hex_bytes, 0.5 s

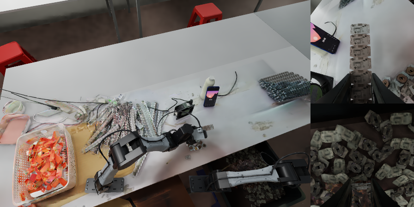R 726 1178 131, 19 98 5, 22 1 -98, 29. L 237 879 359, 76 46 46, 26 43 -86, 30. Camera 974, -1 85 53, 100 1 0

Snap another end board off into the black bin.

7EA81C8C4800800800FFF800800800800800800FFF
